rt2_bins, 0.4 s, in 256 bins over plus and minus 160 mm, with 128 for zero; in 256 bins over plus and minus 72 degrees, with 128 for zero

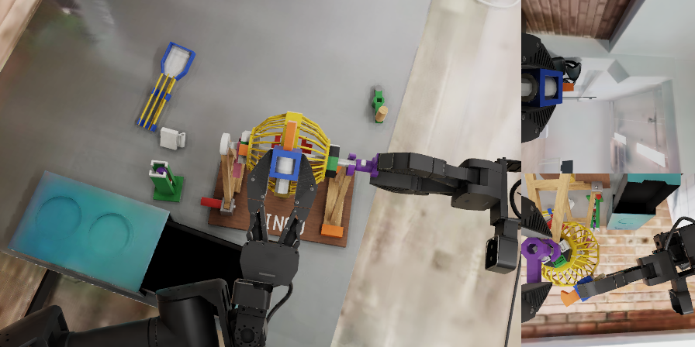R 437 -143 222, 18 98 0, 0 0 100, 55. L 433 2 281, 94 -17 29, -18 -98 0, 40. Camera 154 42 1013, 33 0 -94, -1 -100 0

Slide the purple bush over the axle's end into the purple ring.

0 129 131 128 128 128 128 221 128 128 128 128 128 128 255
